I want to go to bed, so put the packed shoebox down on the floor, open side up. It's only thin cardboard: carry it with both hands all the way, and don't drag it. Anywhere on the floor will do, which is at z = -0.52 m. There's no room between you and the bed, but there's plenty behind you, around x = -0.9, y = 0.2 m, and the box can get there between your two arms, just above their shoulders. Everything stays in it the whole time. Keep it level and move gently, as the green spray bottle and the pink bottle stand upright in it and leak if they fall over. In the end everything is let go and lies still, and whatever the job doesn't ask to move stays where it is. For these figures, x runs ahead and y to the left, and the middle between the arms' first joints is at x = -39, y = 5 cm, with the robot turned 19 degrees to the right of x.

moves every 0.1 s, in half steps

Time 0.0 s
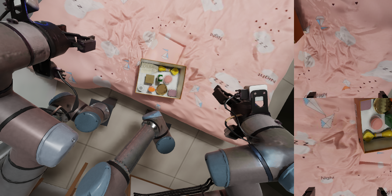C599 R586607245517586548406501533087 L451608291519587546406503533087

R496510501498500501460 L511508495498500501460
R493520504496498501460 L521518488496498501460
R481548507488496501460 L552544471488496501460
R474572512480494502490 L577566455482494503490
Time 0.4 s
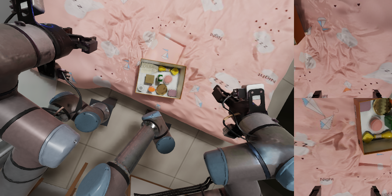C599 R585609246517587546405501532065 L454610290518588545405504532067

R463604517472492504467 L609596436474494503465
R455628519466492504483 L632618423468492505481
R452644520462490505493 L646636415464490506493
R450654521459490503492 L655650410462490507493
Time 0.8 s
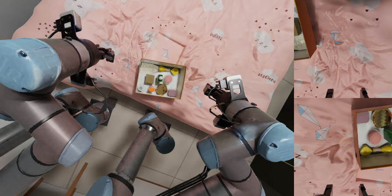C599 R581621247514592537404503529041 L467621283517592536405506529041

R452660520459488503500 L655660408461490509500
R454662519459488503500 L652668407460490507500
R457666516459488503500 L645676411460490507500
R461666515457488504500 L638684415459488508500
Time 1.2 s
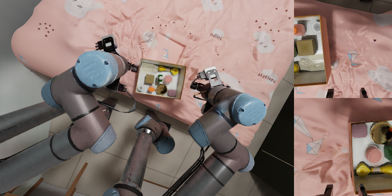C599 R574643250511597520403506523040 L488643271512597519403508523040

R468658511462490505500 L617684427462490507500
R475650507464490504500 L597680439464490506500
R482620503470492504500 L567650456473492506500
R488594501478494502500 L542622471478494504500
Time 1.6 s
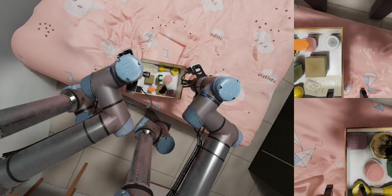C599 R571660251508600505402507518040 L500664264509599505402508518040

R494560500484496502500 L522580483485496504500
R496536501492498500500 L512550490490498503500
R498520501 L505526495
R500510500 L501514498
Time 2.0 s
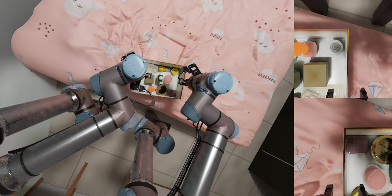C599 R571666251508600500402508516040 L502671262508600500402508517040

R500504500 L499506498
hold
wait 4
R501508498 L499508498
R503516495 L499514496
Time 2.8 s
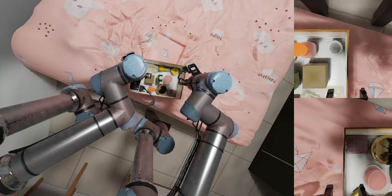C599 R571667251508600500402508516040 L502672262508600500402508517040

R505540495 L501538496
R507560494498498501500 L502558493
R507578496 L505576495
R507590496 L507588494
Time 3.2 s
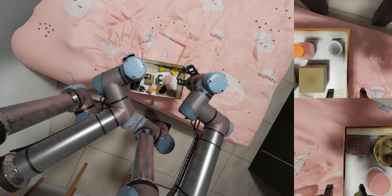C599 R571673251508600500402508516040 L502678261508600500402508517040

R507580496 L505578496
R505566496 L505566496
R503544497 L501544498
R504526499 L502526499
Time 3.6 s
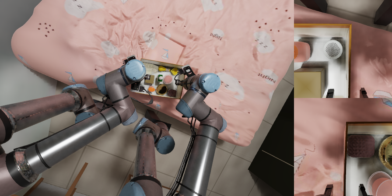C599 R572681250508600499402508516040 L503686261508600500402508517040

R502514499 L500514500
R502506499 L500506500
hold
hold
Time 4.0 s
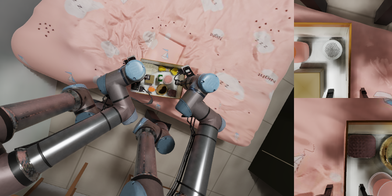C599 R572682250508600499402508516040 L502688261508600500402508517040

R500502500500500500460 L500500500500502500460
R500502500500500500460 L502502499500502500460
R500502500500500500460 L502500499500502500460
R500500500
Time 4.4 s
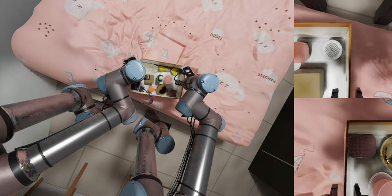C599 R572683250508600499402508516018 L503688261508600500402508517020

R500498500500500500475 L500498500500500500473
R500498500500500500490 L500498500500500500487
R498492501501500502495 L500490500500500500495
R498488501501500502495 L500482500499500502495
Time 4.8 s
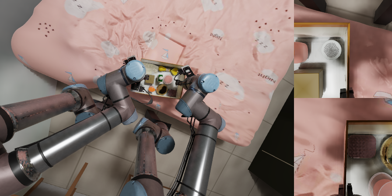C599 R572683250508600499402508516005 L502688261507600500402507517005

R498472501499500504495 L500462500499500504495
R499458502502500506495 L501444502
R499444502500500508495 L501424502502500506495
R499436502501500510495 L498410501502498508495
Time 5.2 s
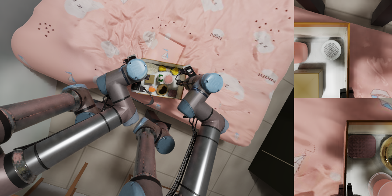C599 R572679250505600499401506516005 L502682261505600499402505518005

R499432502501500510495 L498406501502498508495
R496432501503500510495 L498406501501498510495
R496442501502500508495 L498420501500500508495
R498452501502500506495 L500434500
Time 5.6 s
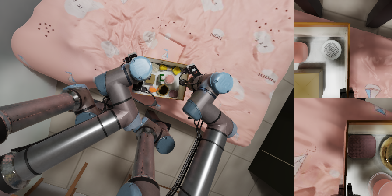C599 R571671250501600499401501516005 L502672261501600500402501517005

R499466502 L500454500
R499478502 L502470501
R501488502 L502482501
R501492502 L502488501
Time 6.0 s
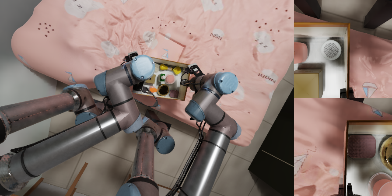C599 R571668250500600499401500516005 L502668261499600500402499518005

R501496502 L502492501
L502494499
L502496499
hold
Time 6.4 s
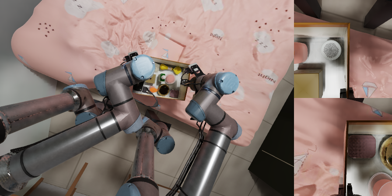C599 R571668250500600500401500516005 L502668261499600500402500518005

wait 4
R495498495 L496496501
R490494493500504500495 L492494502500502500495
R474484482500508500495 L480482504500508500495
R459476472500514500495 L467474507500514500495
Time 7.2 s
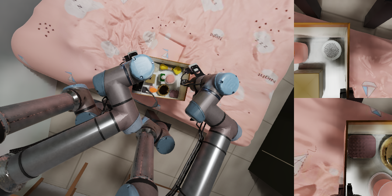C599 R570666250500600500401500517005 L501666261500600500402500518005

R438462457500522500495 L451462512500522500495
R422452445501528502495 L439450513500528500495
R399438431501536502495 L426436517500536500495
R381428417501542502495 L414426520500542500495
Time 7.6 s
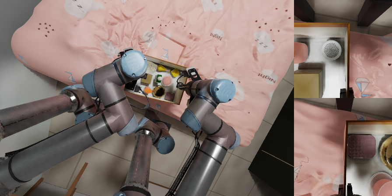C599 R562661244500600500404500528005 L494661263500600500404500529005

R365420405501548502495 L408418520500550500495
R353414398498554501495 L408412520500554500495
R346412390498556501495 L411412515500558500495
R343412387500558500495 L418412511500560500495
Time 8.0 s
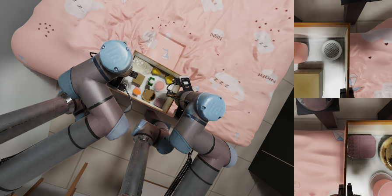C599 R548652234500600500411500545005 L484652265500600500411500546005

R343416380500560500495 L428414504500560500495
R344418376500562500495 L435418498500562500495
R345422371501562502495 L448422486500562500495
R346426367501564502495 L456426477498564501495
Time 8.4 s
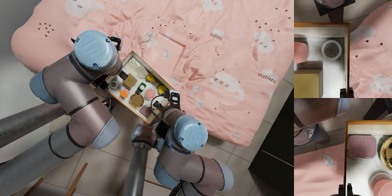C599 R527641218501600500427501568005 L475640265500600501428499569005

R351432364501564502495 L467432464498564501495
R356436360501562502495 L478438452498564501495
R368442359502560499495 L489444439498560501495
R378446358502558499495 L498450428498558501495
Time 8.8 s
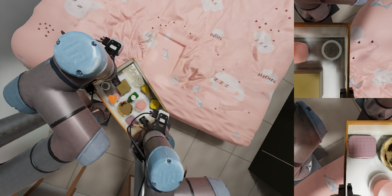C599 R509633201500600499447501585005 L472632260500600501448499586005

R393454358502554499495 L508458417498554501495
R406458358502550499495 L513462407498550501495
R420464356502546499495 L520468396498546501495
R432468355500542500495 L524474387498544501495
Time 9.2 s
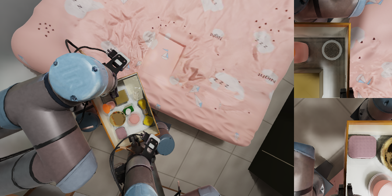C599 R497628184500600500466500594005 L473627250500600500468500595005

R447474351500538500495 L529478375498538501495
R461480349500534500495 L533482368500534500495
R476486349500528500495 L535488361500528500495
R488490349500524500495 L537492359500522500495
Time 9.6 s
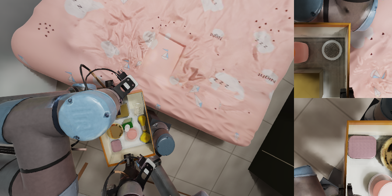C599 R491625165500600500480500598005 L478624234500600500482500598005

R502494352500518500495 L534498357500516500495
R510498354500512500495 L532502356501512502495
R519504355500508500495 L527508355499508502495
R524508356 L524512356
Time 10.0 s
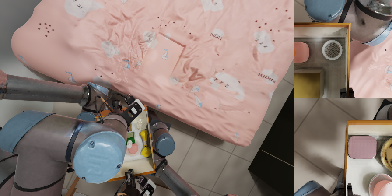C599 R491624150500600500486500599005 L482624219501600500487500599005

R528514357502498499495 L517518354501498502495
R530520358502494499495 L510524354
R532526358501490498495 L502530352501490502495
R534532357502486499495 L493536350501486502495
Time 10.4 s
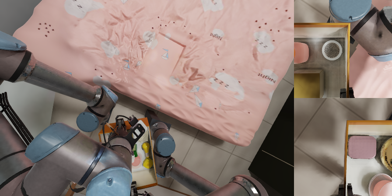C599 R495626130500600500484500599005 L484626199500600500486500599005

R532540358502480499495 L480542348501480502495
R530546358502476499495 L468548345500476500495
R527556361502472499495 L453558343500472500495
R523562362500470500495 L443564342500468500495
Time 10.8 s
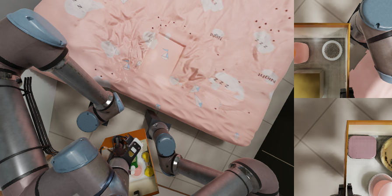C599 R498630115500600500477500597005 L482630183500600500479500598005

R518574366500466500495 L431574337500464500495
R512582368500462500495 L422582335500462500495
R506592374502462499495 L413592333500460500495
R500600377502460499495 L407600335500460500495
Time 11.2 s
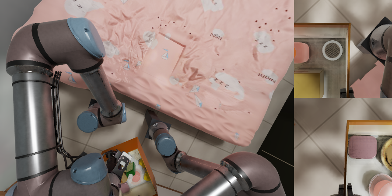C599 R500639098500600499463501593005 L474639164500600499464501593005

R494608383502462501495 L404610338502462499495
R487614389502464501495 L403616342502464499495
R481622395502466501495 L405624348502466499495
R475628399502468501495 L407630354502468499495
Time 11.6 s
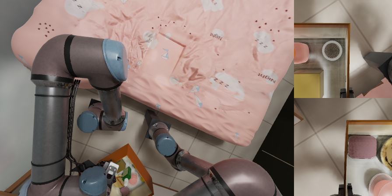C599 R499653082500600499447501585005 L461653142500600500449500586005

R470636401502472501495 L410638359500472500495
R464642404502474501495 L413642363500474500495
R461648405502476501495 L417650368500476500495
R459654408502478499495 L418654374500478500495
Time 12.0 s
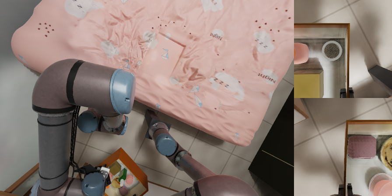C599 R495669070500600499438501578005 L450669125500600500439500579005

R456658411502482499495 L424658380502482499495
R455660415502484499495 L428660387502484499495
R459650422502488501495 L436652400501486498495
R461642430501490502495 L446642411499490498495
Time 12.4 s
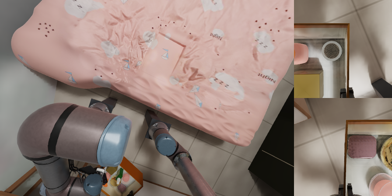C599 R490686060501600500433501574005 L442685112499600500434499575005

R467622443501492502495 L457624429499492498495
R472604452501494502495 L465606441499494498495
R478578465 L476582459
R483558476 L484562471
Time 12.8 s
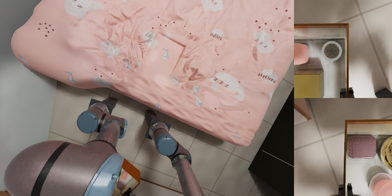C599 R486701053500600499431501572005 L436700102500600500432500573005

R487538485 L491542484
R491524492 L498526492
R495514497 L501516498
R496508501 L502510501
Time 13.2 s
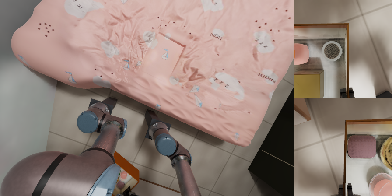C599 R485704051500600499430501572005 L435703101500600499431500573005

R498504501 L504508501
R499502502 L505506503
L505506503
L505504503
L505504503
L503504503
L503504503
L505504503
L502502501
L504502501
L504502501
L504502501
L504502501
R498506499 L502508499
R496512495 L499514496
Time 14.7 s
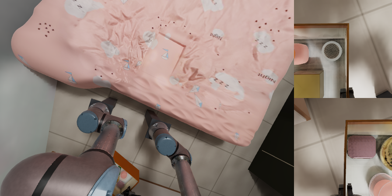C599 R485705051500600500430500572005 L435704101500600500431500573005

R492528488500498500495 L492530488502498499495
R488544480 L488546479
R483568469 L481570468
R478588460500496500495 L475590457500496500495
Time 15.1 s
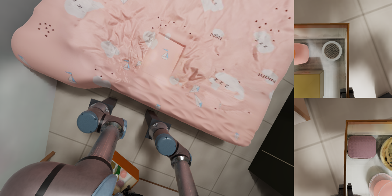C599 R484710049500600500430500571005 L433709098500600500431500572005

R472616452 L469620449
R468640445 L465642441
R467662443 L464666438
R467678441500498500495 L464680438
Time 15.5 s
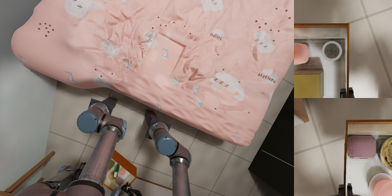C599 R480725042500600500429500570005 L429725091500600500430500571005

R468690447 L467692443500498500495
R471698450 L471700448
R476704459 L475706455
R479706464 L479710462
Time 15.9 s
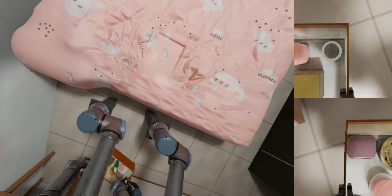C599 R477749036500600500428500570005 L425748085500600500430500571005

R482708472 L485712469
R485710477500498500495 L489714476
R489712484 L493714481
R490712488 L494714487
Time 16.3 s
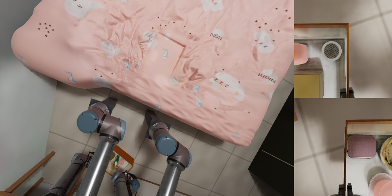C599 R475771033500600500428500569005 L423770081499600500430500571005

R494710493 L498712492
R495708495 L500710494
R496694499 L501696498
R498682501 L504684499
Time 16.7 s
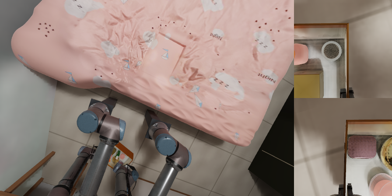C599 R474799031500600499428501569005 L422798080499600500430500571005

R499656502 L504658501
R499634502 L504636501
R497604503 L504606501
R497580503 L504582501
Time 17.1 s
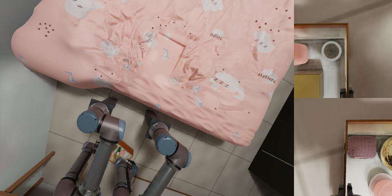C599 R474816031500600499428501569005 L422815080499600500430500571005

R497556503 L504558501
R497538503 L504540501
R497526503 L504528501
R497518503 L504520501
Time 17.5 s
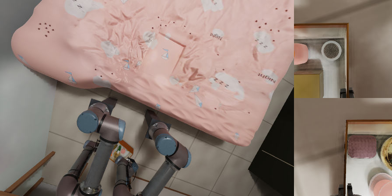C599 R474821031500600499428501569005 L422821080499600500430500571005

R497512503 L504514501
R497508503 L504508501
R500500500 L500500500
hold
R500498500 L500490500
R502496501 L500490500
R502486501 L501490502
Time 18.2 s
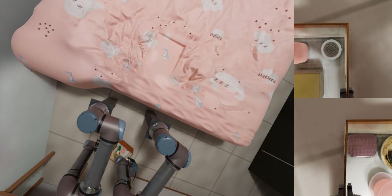C599 R474822031500600499428500569005 L422821080500600500429500571005

R502486501 L502492501
R502486501 L502496501
R500490500
R500492500
